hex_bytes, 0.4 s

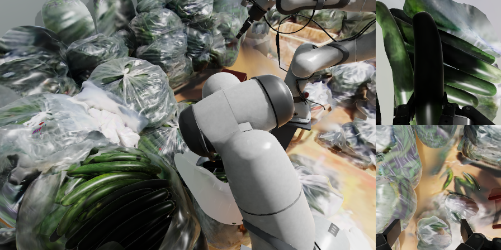R 279 432 1150, -45 87 19, 39 0 92, 88. L 201 845 586, -11 99 -12, 9 13 99, 40. Camera 1332, 0 70 72, 100 0 0

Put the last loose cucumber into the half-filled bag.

8008008008008008000007E881589D7FD7FE7F5FFF
